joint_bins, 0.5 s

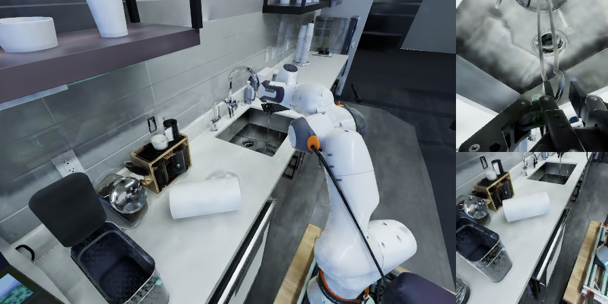R joints -41 41 -12 -67 16 135 -19, 574 -643 174, 35 -30 -89, 63 78 -2, 24. Camera 127 423 757, 45 -65 -61, -82 -57 0

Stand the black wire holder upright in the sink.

128 129 129 123 129 135 126 0
